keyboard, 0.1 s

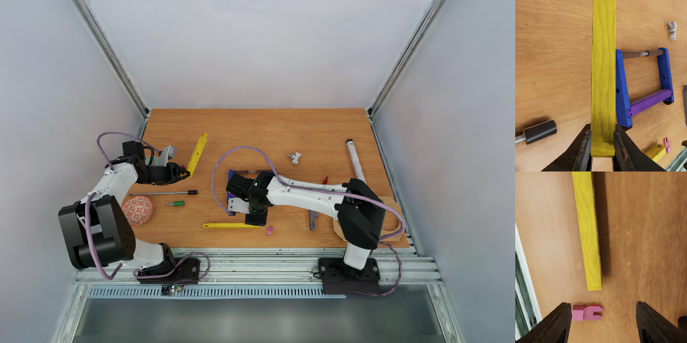R -10 777 268, -10 99 0, 7 1 100, 45. L -262 726 414, 64 67 37, 76 -63 -17, 14. Camera 858, 0 86 51, 100 0 0

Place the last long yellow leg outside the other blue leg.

R> a1 s1 x1 L> x14
